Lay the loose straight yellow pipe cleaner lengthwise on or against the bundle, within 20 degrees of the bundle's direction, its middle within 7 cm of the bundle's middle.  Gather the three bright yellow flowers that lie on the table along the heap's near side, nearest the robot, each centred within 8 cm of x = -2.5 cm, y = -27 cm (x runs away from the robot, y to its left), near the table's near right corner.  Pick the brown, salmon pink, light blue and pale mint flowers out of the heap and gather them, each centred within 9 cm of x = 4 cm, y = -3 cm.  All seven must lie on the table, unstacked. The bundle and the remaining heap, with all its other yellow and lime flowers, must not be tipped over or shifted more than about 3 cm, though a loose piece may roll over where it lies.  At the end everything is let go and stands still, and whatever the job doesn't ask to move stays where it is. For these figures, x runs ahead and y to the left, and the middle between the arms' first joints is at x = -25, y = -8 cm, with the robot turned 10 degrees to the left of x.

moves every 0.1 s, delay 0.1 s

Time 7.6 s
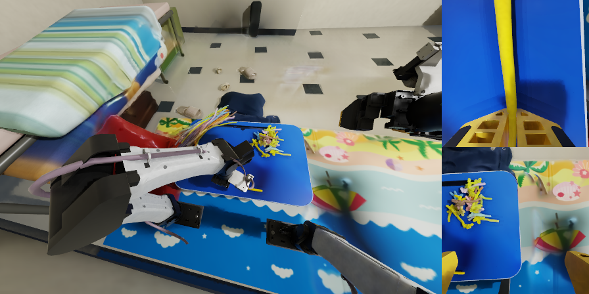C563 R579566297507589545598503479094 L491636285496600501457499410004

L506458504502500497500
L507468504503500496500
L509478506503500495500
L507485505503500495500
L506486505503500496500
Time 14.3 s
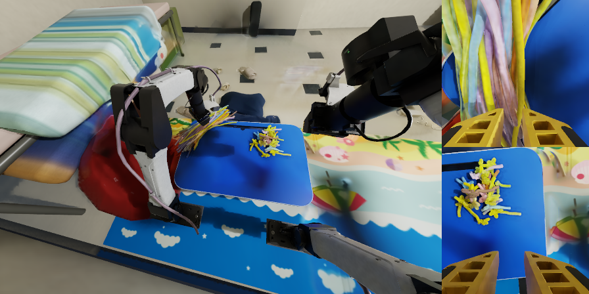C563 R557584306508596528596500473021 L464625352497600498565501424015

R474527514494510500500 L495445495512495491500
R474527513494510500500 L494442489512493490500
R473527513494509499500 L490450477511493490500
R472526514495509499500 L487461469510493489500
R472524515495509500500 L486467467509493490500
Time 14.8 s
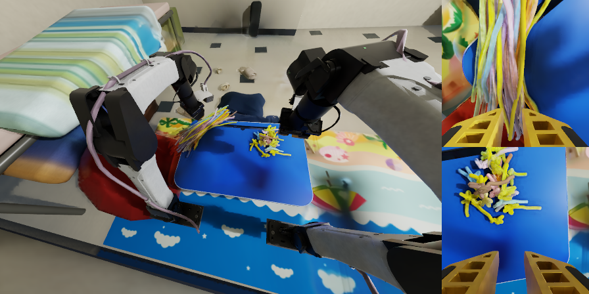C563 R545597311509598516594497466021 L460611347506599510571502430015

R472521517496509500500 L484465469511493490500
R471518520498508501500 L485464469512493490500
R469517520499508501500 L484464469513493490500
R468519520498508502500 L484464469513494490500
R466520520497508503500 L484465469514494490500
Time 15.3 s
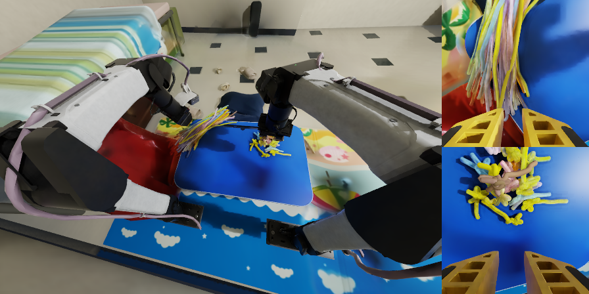C563 R535608315511599504591492459021 L451600334515596523580502439015

R466521519497507503500 L484466469514494490500
R471526515497507503500 L492475479510498493500
R477527511497507503500 L499483489507501496500
R482525510497506503500 L504493494503503498500
R484519509498505503500 L503495494502503499500
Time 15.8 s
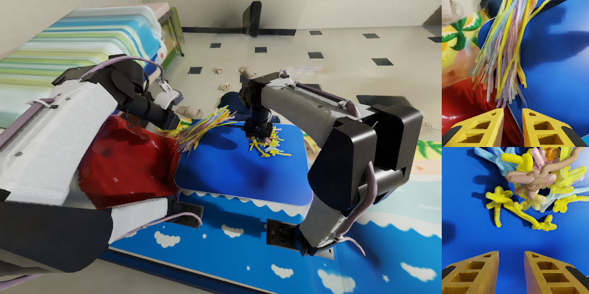C563 R526621319510599494587489453021 L447593328521592534584501446015

R487515508501503503500 L502495495502502499500
R489512507502502503500 L502495495502502500500
R492511504 L501494495502502500500
R495513499 L501495496
R496515497 L501497498
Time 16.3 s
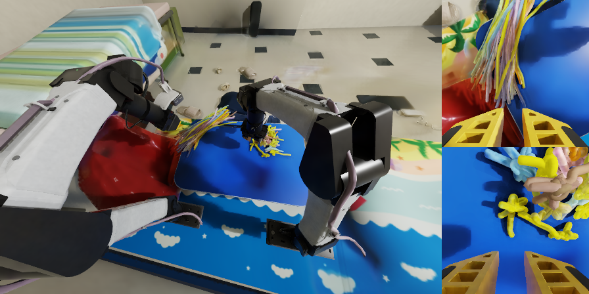C563 R524626322506600496586493450021 L447592327522591535583501444015

R497515496
R497514497
R497514497
R497511497
R497509497
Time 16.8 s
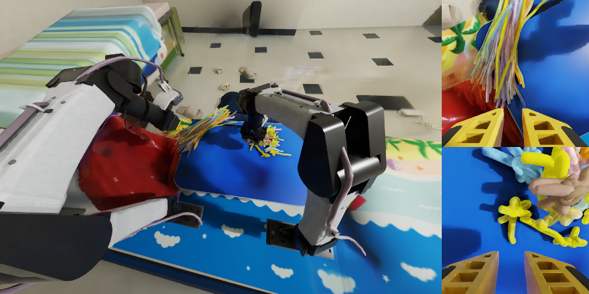C563 R524629322506600496586492450021 L447592327522591535583502444015

R497506497
R497506498
R497505498
R497505498
R497504498
R497503498
R498501499
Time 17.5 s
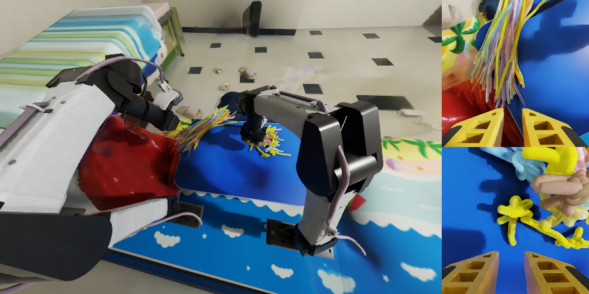C563 R523631321507600495586492450021 L447592327522591535583501444015

hold
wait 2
R501508499
R501514499
R502517497
R502515498
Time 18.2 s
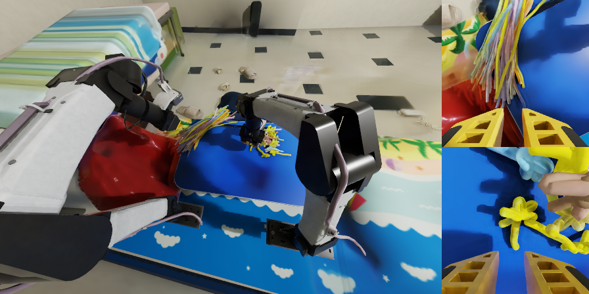C563 R523635321506600495586492450021 L447592327522591535583501444015

R502511498
R502508499
R503508499
R502508499
R503509499
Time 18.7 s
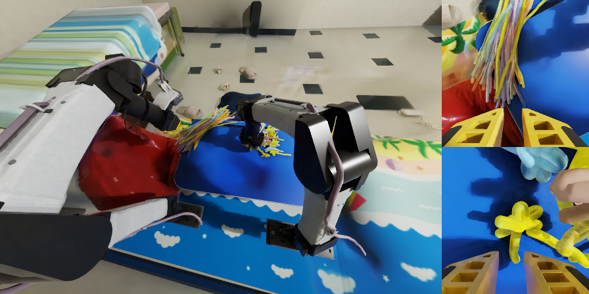C563 R523639321506600495586492450021 L447592327522591535583501444015

R503506500
R502503500
R502501500
R502501501
R502501501
R502501501
R502501501
R502501500
R502501500
R502501501
R502501500
R502501501
R502501500
R502501500
R502501500500501500495
R502501500500501500495
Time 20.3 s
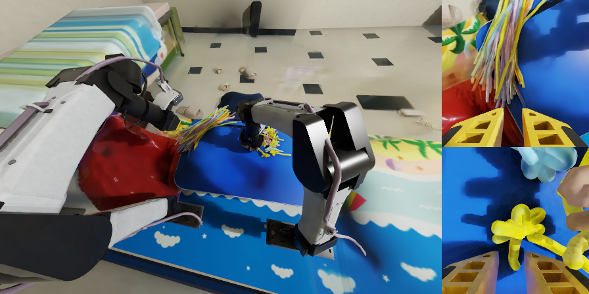C563 R523640321506600495586492450018 L447592327522591535583501444015

R502500500500501499494
R502500499500500499494
R503500499500500498495
R504500498499500498495
R504500498499500498495
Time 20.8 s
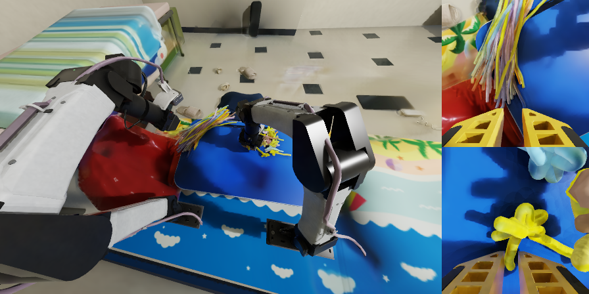C563 R522640321505600495586493450007 L447592327522591535583501444015

R503500500500500499495
R502500500
R502500500
R502500499
R502500500500500499507
R500496506
R497492512501500499500
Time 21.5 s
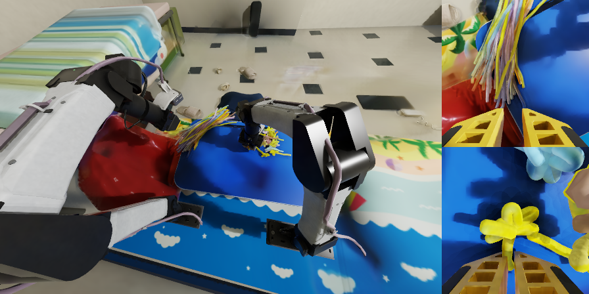C563 R523640321506600495586493450003 L447592327522591535583501444015

R495492517
R493492521504500501500
R492489523505500502500
R491487524505500502500
R494474522505501502500
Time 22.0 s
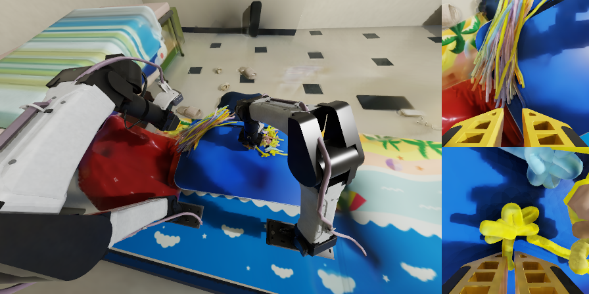C563 R522640323508599492586489450003 L447592327522591535583501444015

R498462519506501503500
R500457518506501503500
R501456517505500503500
R497463517506500504500
R494473517508499504500
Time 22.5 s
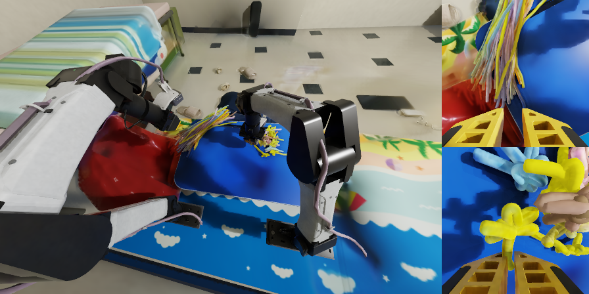C563 R524631325510599489585486450003 L447592327522591535583501444015

R494480513507499504500
R494482511506499504500
R494482511506499504500
R494482511506499504500
R495483510506500503500
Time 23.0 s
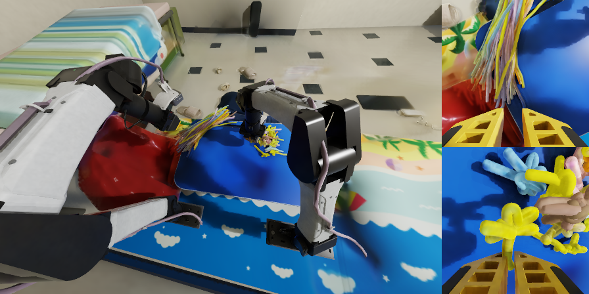C563 R524630326509599491586488450003 L447592327522591535583501444015

R496486507504500503500
R497489504503500503500
R498493502
R498497500
hold
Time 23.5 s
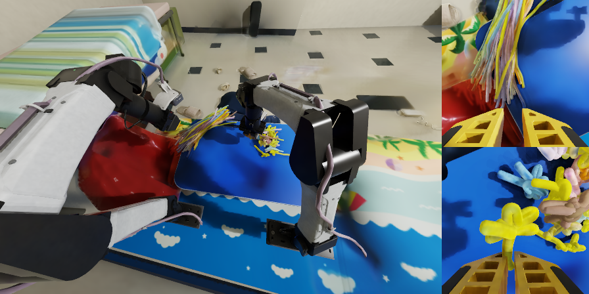C563 R523626328507600495586492450003 L447592327522591535583501444015

hold
hold
hold
R506501486500497499500
R513501473500494499500
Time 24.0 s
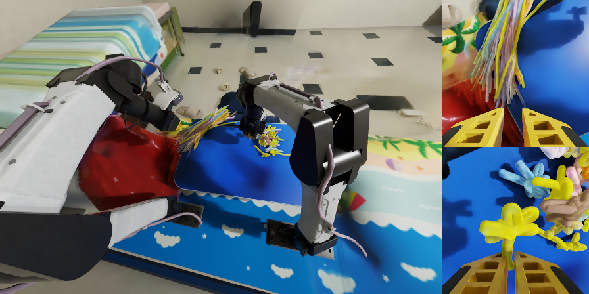C563 R523626327506600496586493450003 L447592327522591535583501444015

R518501461499491499500
R521502458498490499500
R522505457498489498500
R521508457497489498500
R521508457497489498500
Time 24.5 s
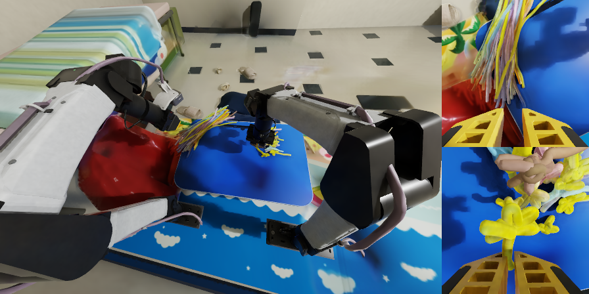C563 R530624312505600498591495460003 L447592327522591535583501444015

R522508456497489497500
R522508457497489497500
R522507457498489497500
R523508457498488497500
R523508458497489497500
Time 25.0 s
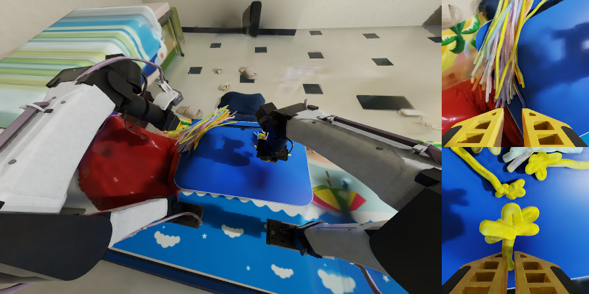C563 R537624295504600499596496472003 L447592327522591535583501444015

R522509458497488497500
R522511457497488497500
R522512457497488497500
R521519461497488496500
R519524465497489496500
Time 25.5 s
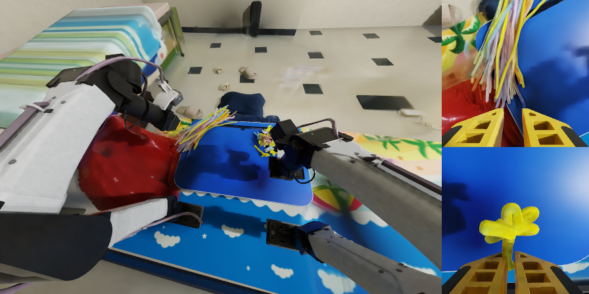C563 R544624280504600501599496485003 L447592327522591535583501444015

R517527469496490496500
R515524473496491497500
R510523481496493497500
R507523487496495497500
R506522490495497497500
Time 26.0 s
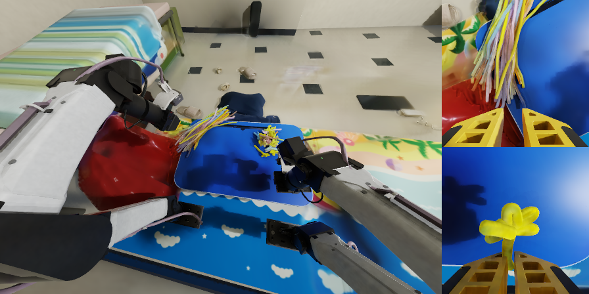C563 R548631274504600503600496494003 L447592327522591535583501444015

R506521489494498497500
R506521488494499496500
R505520488494499496500
R505520488494499497500
R505520488494499497500
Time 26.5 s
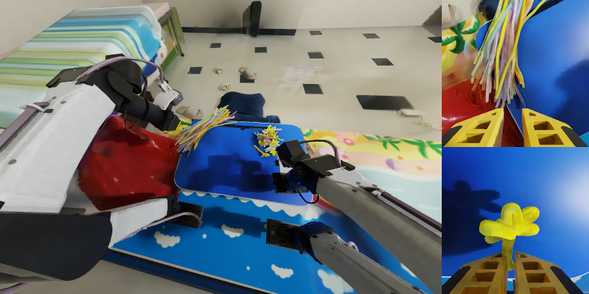C563 R548635274504600504600496495003 L447592327522591535583501444015

R505517487494499497500
R505514487494499497500
R505512488495499497500
R505512489495499497500
R505512488494499497500
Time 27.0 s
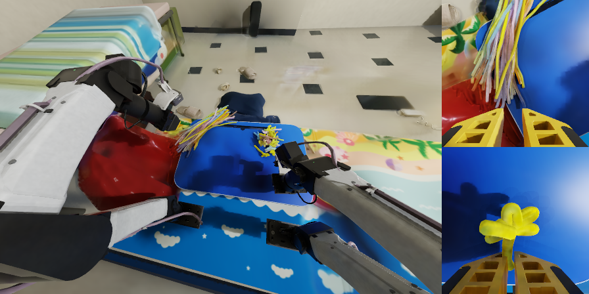C563 R548636274504600503600496496003 L447592327522591535583501444015

R505511489495500497500
R504508491496500497500
R503505495
R501502498
R501501498
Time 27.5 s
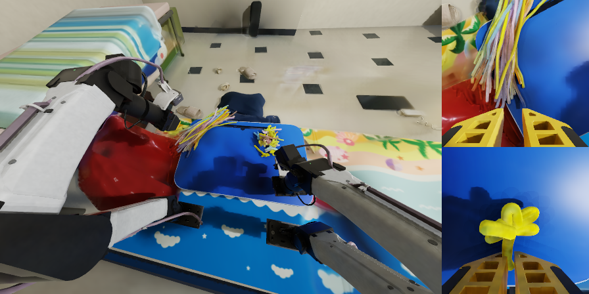C563 R549639271507600499600493497003 L447592327522591535583501444015

hold
hold
R500500500499500500526
R500500500499500500526
R499500500500500500514
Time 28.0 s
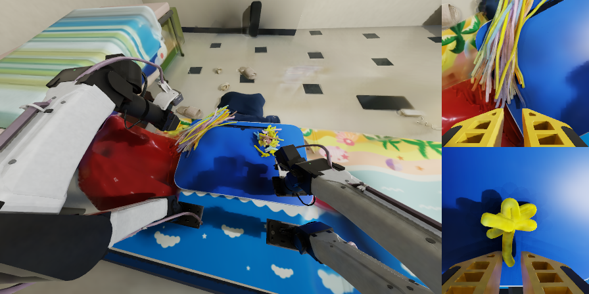C563 R550639271507600498600493497028 L447592327522591535583501444015

hold
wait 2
R497477506503496501500
R496455511505492501500
R494450518507485501500
R494459522507479501500
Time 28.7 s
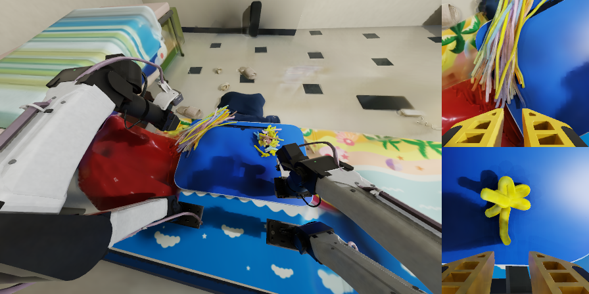C563 R549630271507600500600493501029 L447592327522591535583501444015

R496473517502475499500
R496480519501473499500
R493483527502472499500
R491485531502471499500
R490488533502470499500
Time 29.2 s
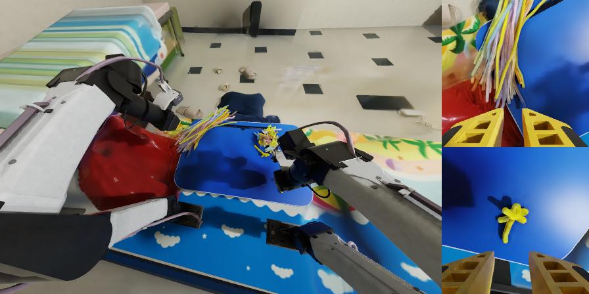C563 R548623278508600502595492529029 L447592327522591535583501444015

R490490535502470499500
R489492536503470499500
R489492537503470500500
R489492537503470500500
R488492537503470500500
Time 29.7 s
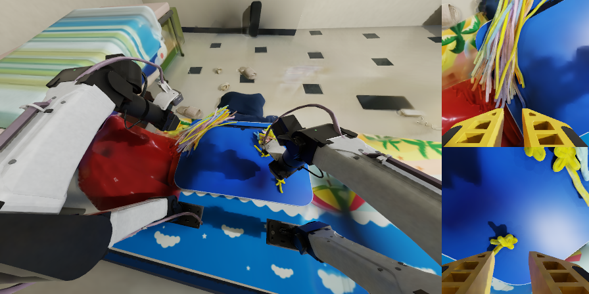C563 R545622291508600506580490559029 L447592327522591535583501444015

R488492537504470501500
R488492537503470501500
R488493537503470501500
R488494537503470502500
R488500533503470502500
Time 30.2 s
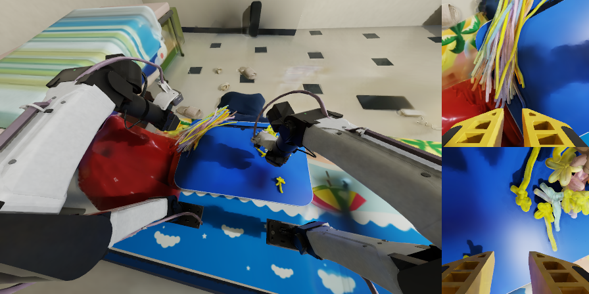C563 R542621304506599511555488583029 L447592327522591535583501444015

R489504530503471503500
R492504521501479503500
R495506513501487503500
R495507510502492503500
R496509507501496503500
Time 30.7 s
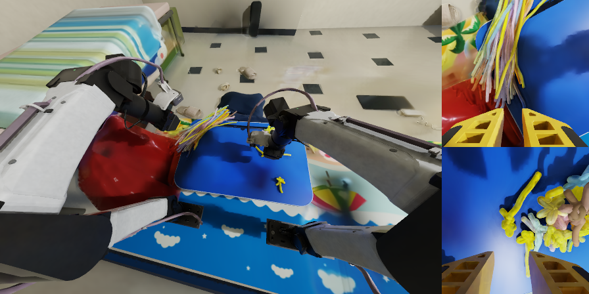C563 R539623311503599515535485593029 L447592327522591535583501444015

R498513501498497502500
R499515497497498502500
R499515497497498502500
R499514498498499503500
R499514498498499503500
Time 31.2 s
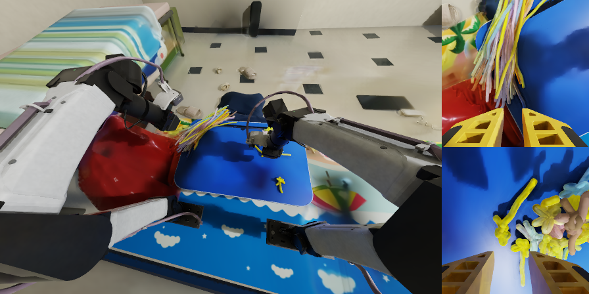C563 R539627312502599516533484593029 L447592327522591535583501444015

R499512497497499502500
R499509497497499502500
R499507498498499502500
R499506498498499502500
R499505498498499502500
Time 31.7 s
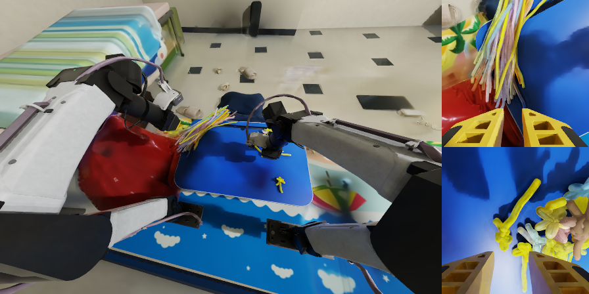C563 R539628312502599515533485593029 L447592327522591535583501444015

R499505498498499502500
R499504499498499502500
R499503499
hold
hold
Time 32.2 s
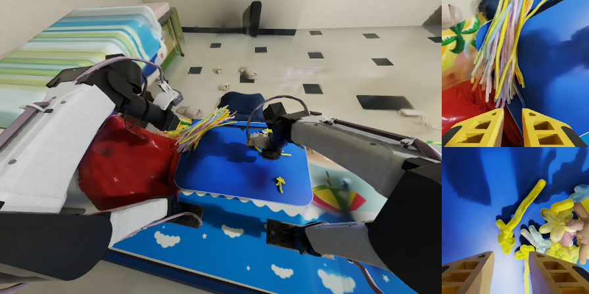C563 R539630311501599513533487594029 L447592327522591535583501444015

hold
hold
hold
R501507500500499500500
R501512500
R501515498499498500500
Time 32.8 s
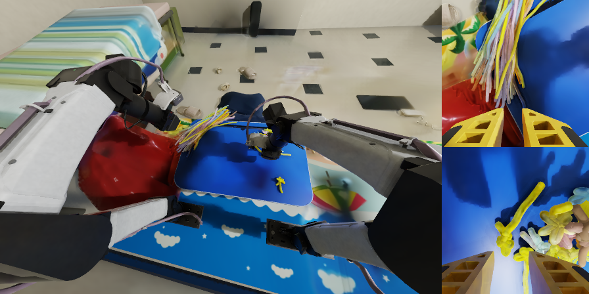C563 R539631312500599514532486594029 L447592327522591535583501444015

R501514497
R501511498
R501509498500498500500
R501509499
R501509499
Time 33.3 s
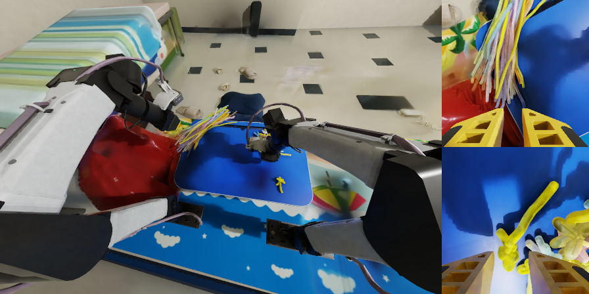C563 R539636311500599514530487594029 L447592327522591535583501444015

R500508499
R500505498
R500502499
hold
hold
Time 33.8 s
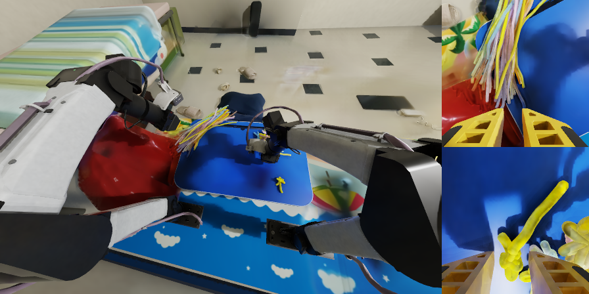C563 R539638311500599514530487595029 L447592327522591535583501444015

hold
R500500500500499500495
R500500500500499500495
R500500500500499500494
R500500500500500500494
R500500500500500500494
R500500500500500500494
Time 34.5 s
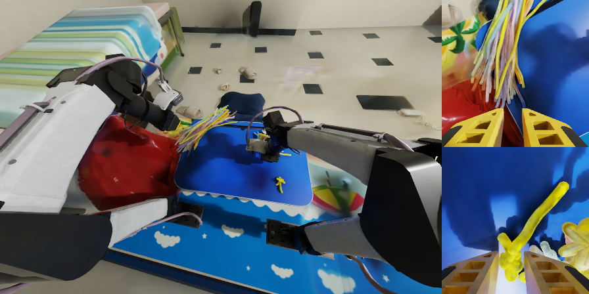C563 R539638311499599514529487595018 L447592327522591535583501444015

R500500500500500500494
R500500500500500500494
R500500500500500500495
R500500500500500500495
R501487504502501500507
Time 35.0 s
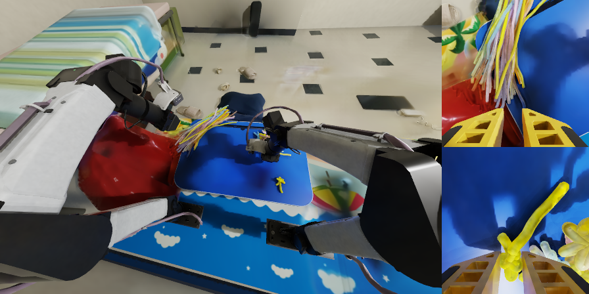C563 R539638311499599514529487595016 L447592327522591535583501444015

R503474507504501501500
R503468501503501500500
R501463498503499500500
R498468504505499501500
R497476509506499501500
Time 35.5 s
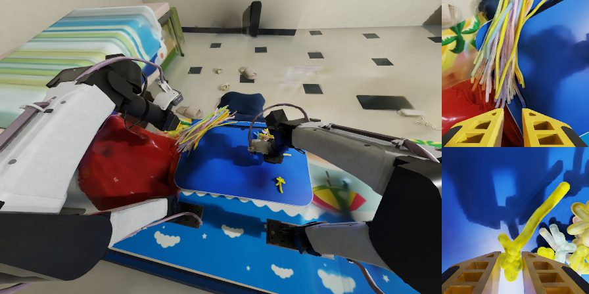C563 R541633306500600509529491595016 L447592327522591535583501444015

R497483511505499501500
R497484510505499501500
R497484511505499501500
R497484510505500501500
R497486509505500501500
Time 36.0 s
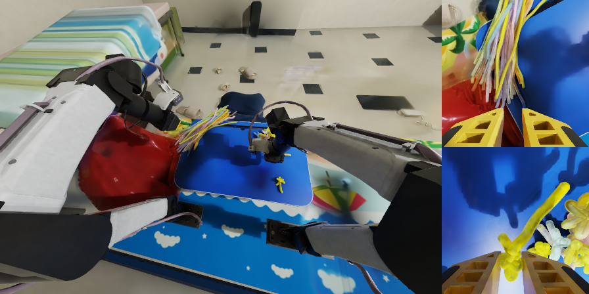C563 R541631308500599511529489595016 L447592327522591535583501444015

R498491505503500501500
R499496502
hold
hold
hold
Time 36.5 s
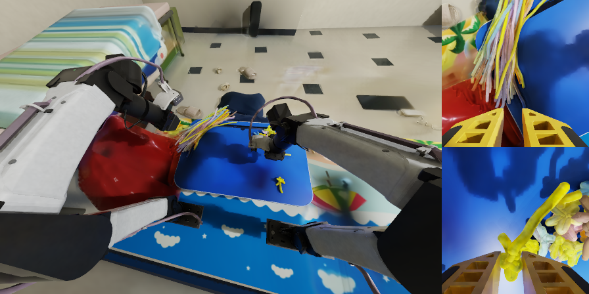C563 R540629309499599514529487595016 L447592327522591535583501444015

hold
R508500487
R517501475
R522503466499501499500
R524507460
R525509457497500499500
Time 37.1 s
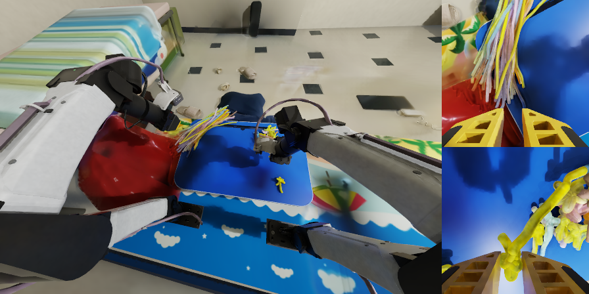C563 R545626303499599517531484594016 L447592327522591535583501444015

R524509459497500499500
R523509459497499499500
R523511457496499500500
R522511458496499500500
R521511459496498500500
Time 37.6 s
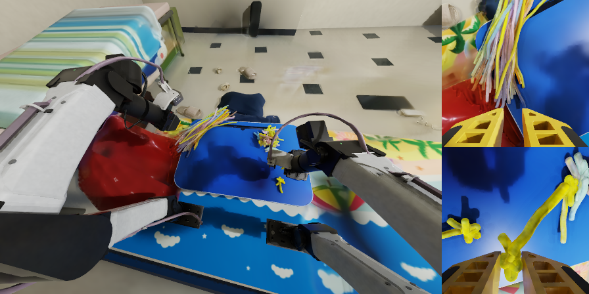C563 R556626288500598517534484593016 L447592327522591535583501444015

R521511458496497500500
R519512459496497500500
R518515461496497500500
R515517465496496501500
R512518467495496501500
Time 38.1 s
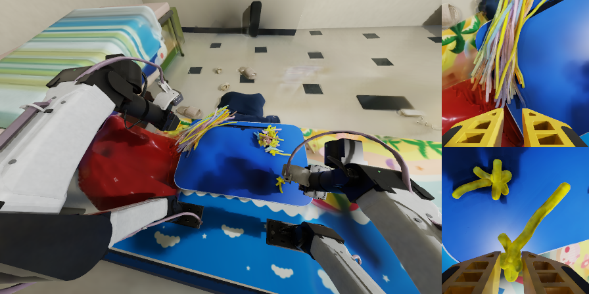C563 R566626275501598518537483591016 L447592327522591535583501444015

R508517471495495501500
R503516478496495501500
R500519484496496502500
R497521487496497502500
R497522489496498502500
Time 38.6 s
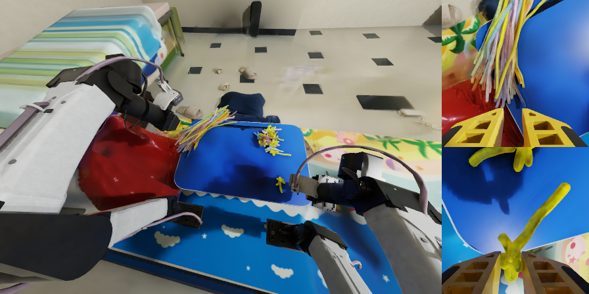C563 R569629270501598518534483592016 L447592327522591535583501444015

R497521489496499502500
R497521489496499502500
R497521489495499502500
R497520489495499503500
R497518489495500503500
